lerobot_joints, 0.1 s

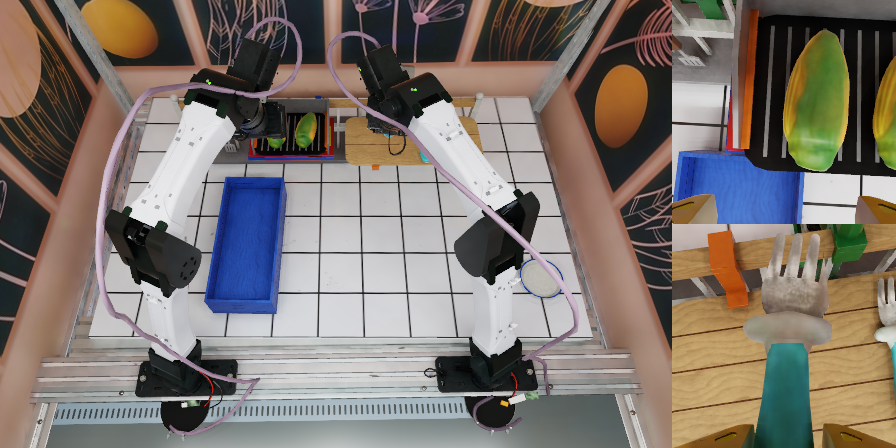R joints 29 117 128 -68 22 31, 462 -121 252, 60 -9 -79, -15 -99 0, 26. L joints -25 112 127 -75 -13 -24, 433 144 274, 54 0 -84, 3 -100 2, 48. Camera -164 1 945, 48 0 -88, -1 -100 0
{"right_j1.pos": 28.6, "right_j2.pos": 117.5, "right_j3.pos": 127.9, "right_j4.pos": -68.4, "right_j5.pos": 21.8, "right_j6.pos": 31.0, "right_grip.pos": 28, "left_j1.pos": -25.2, "left_j2.pos": 112.1, "left_j3.pos": 127.0, "left_j4.pos": -74.7, "left_j5.pos": -13.0, "left_j6.pos": -23.8, "left_grip.pos": 52}

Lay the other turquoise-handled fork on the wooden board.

{"right_j1.pos": 32.6, "right_j2.pos": 119.4, "right_j3.pos": 130.1, "right_j4.pos": -64.4, "right_j5.pos": 22.0, "right_j6.pos": 29.5, "right_grip.pos": 10, "left_j1.pos": -25.2, "left_j2.pos": 112.1, "left_j3.pos": 127.0, "left_j4.pos": -74.7, "left_j5.pos": -13.0, "left_j6.pos": -23.8, "left_grip.pos": 53}
